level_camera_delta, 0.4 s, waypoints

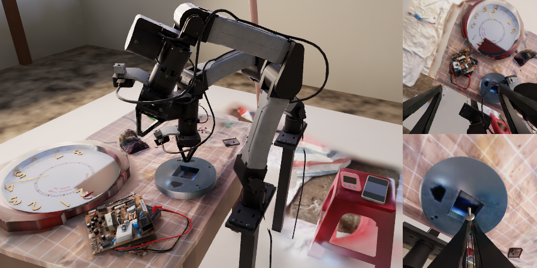R -50 575 859, -7 100 -7, -20 5 98, 8. L -131 348 676, -46 89 0, -2 -2 100, 98. Camera 644, 0 50 87, 100 1 0

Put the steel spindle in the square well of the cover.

R500506484500505501493 L500500500500500500500
